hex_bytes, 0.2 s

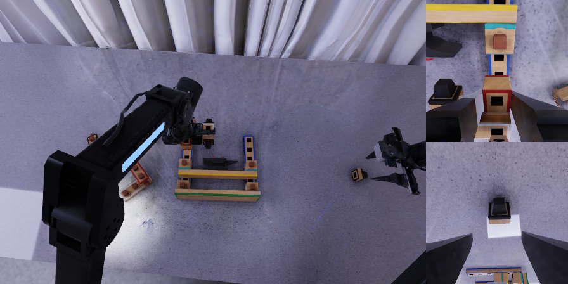R 424 639 216, -49 87 2, -7 -1 -100, 58. L -90 647 305, 1 99 13, -100 1 3, 31. Camera 709, -2 91 42, 100 2 0

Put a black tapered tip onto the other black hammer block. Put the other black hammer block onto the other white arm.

8447FD81C80080E7D84FB8037FD815800800800CB1
